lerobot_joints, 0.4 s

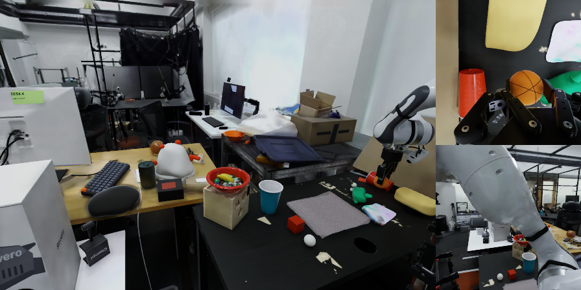R joints -54 61 0 -85 0 148 -46, 406 -567 96, 2 -3 -100, 17 99 -2, 57. Camera 239 595 597, 72 -60 -35, -64 -77 0
{"j1.pos": -54.3, "j2.pos": 60.7, "j3.pos": -0.3, "j4.pos": -84.9, "j5.pos": -0.4, "j6.pos": 148.3, "j7.pos": -45.7, "grip.pos": 64}

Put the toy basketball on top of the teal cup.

{"j1.pos": -53.6, "j2.pos": 58.1, "j3.pos": -0.6, "j4.pos": -87.0, "j5.pos": -0.1, "j6.pos": 145.5, "j7.pos": -44.6, "grip.pos": 19}
